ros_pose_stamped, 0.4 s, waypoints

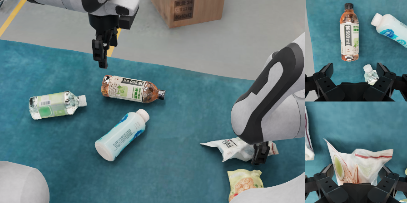R 397 -248 16, -1 0 -100, -100 -1 1, 85. L 520 176 182, 0 0 -100, -100 5 0, 85. Camera -179 -65 829, 65 11 -76, 17 -99 0
right_pose: {position: {x: 0.3970, y: -0.2476, z: 0.0156}, orientation: {x: 0.712, y: -0.702, z: -0.001, w: 0.004}}
right_gripper: {position: 0.0849}
left_pose: {position: {x: 0.5196, y: 0.1764, z: 0.1824}, orientation: {x: -0.689, y: 0.725, z: 0.001, w: 0.000}}
left_gripper: {position: 0.0848}

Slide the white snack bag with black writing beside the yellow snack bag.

right_pose: {position: {x: 0.3949, y: -0.2356, z: 0.0345}, orientation: {x: 0.712, y: -0.702, z: 0.000, w: 0.004}}
right_gripper: {position: 0.0850}
left_pose: {position: {x: 0.5197, y: 0.1766, z: 0.1825}, orientation: {x: -0.689, y: 0.725, z: 0.002, w: 0.000}}
